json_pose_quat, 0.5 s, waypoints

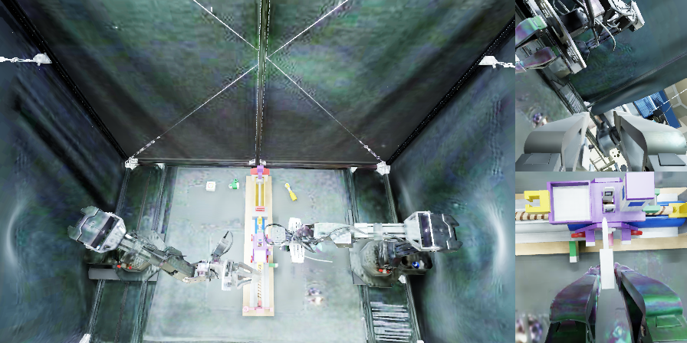R 26 -93 156, -1 48 -88, 100 2 0, 11. L -96 -2 255, 1 -100 1, -50 0 86, 26. Camera -208 17 1216, 45 -1 -89, 2 -100 2
{"right": {"position": [0.026, -0.093, 0.156], "rotation": [0.175, -0.679, -0.692, -0.173], "gripper": 0.011}, "left": {"position": [-0.096, -0.002, 0.255], "rotation": [0.684, 0.682, -0.180, 0.188], "gripper": 0.026}}

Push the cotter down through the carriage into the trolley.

{"right": {"position": [0.032, -0.096, 0.143], "rotation": [0.180, -0.685, -0.688, -0.161], "gripper": 0.000}, "left": {"gripper": 0.027}}
